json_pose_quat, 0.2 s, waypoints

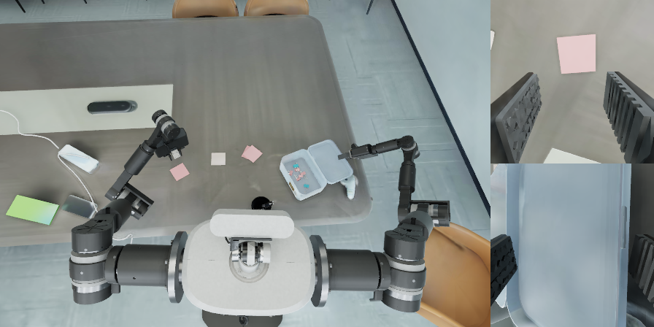R 584 -472 93, 5 75 -66, 32 -64 -70, 69. L 518 324 192, 0 0 -100, -52 86 0, 40. Camera -109 20 1345, 46 -1 -89, 2 -100 2
{"right": {"position": [0.584, -0.472, 0.093], "rotation": [0.402, -0.901, -0.137, -0.090], "gripper": 0.069}, "left": {"position": [0.518, 0.324, 0.192], "rotation": [0.002, 0.269, -0.963, 0.001], "gripper": 0.040}}

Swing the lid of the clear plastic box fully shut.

{"right": {"position": [0.577, -0.460, 0.078], "rotation": [0.402, -0.900, -0.139, -0.092]}, "left": {"position": [0.518, 0.325, 0.191], "rotation": [-0.002, 0.267, -0.964, 0.003]}}
